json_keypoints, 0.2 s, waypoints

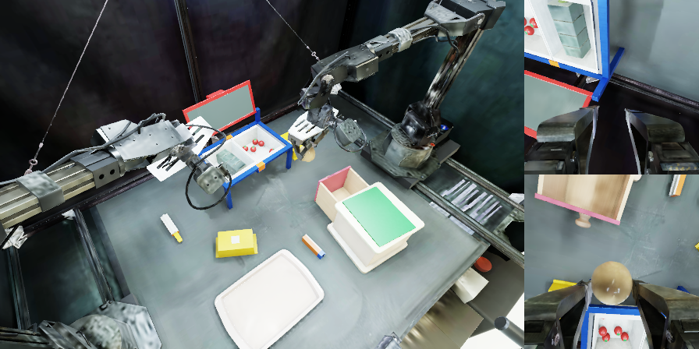R 112 -136 158, -2 4 -100, -20 98 5, 42. L 243 135 213, 56 -26 -78, -8 93 -37, 27. Camera -246 265 681, 53 -38 -76, -59 -81 0
{"right": {"points": [113.8, -140.9, 277.8, 117.7, -166.3, 156.5, 105.5, -105.2, 159.3]}, "left": {"points": [174.9, 166.3, 307.2, 240.6, 156.8, 204.5, 244.4, 113.6, 221.6]}}

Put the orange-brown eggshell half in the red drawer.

{"right": {"points": [85.8, -152.4, 274.7, 87.1, -175.8, 153.8, 81.2, -120.7, 155.8]}, "left": {"points": [174.9, 166.3, 307.1, 240.6, 156.3, 204.7, 244.4, 113.9, 221.4]}}
